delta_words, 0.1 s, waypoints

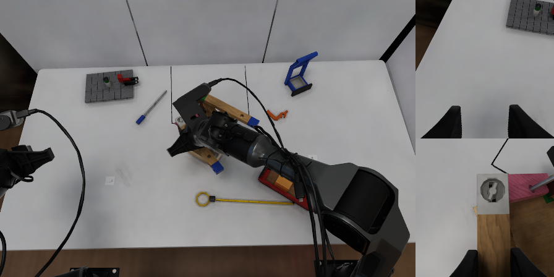R -55 699 342, -29 87 41, 81 0 58, 22. L -381 549 228, -22 72 66, 95 0 32, 32. Camera 861, -2 90 43, 100 2 0

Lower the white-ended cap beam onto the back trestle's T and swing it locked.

R right 5 down 1 away 3 ccw 7 close 22 L right 0 tipleft 1 open 1
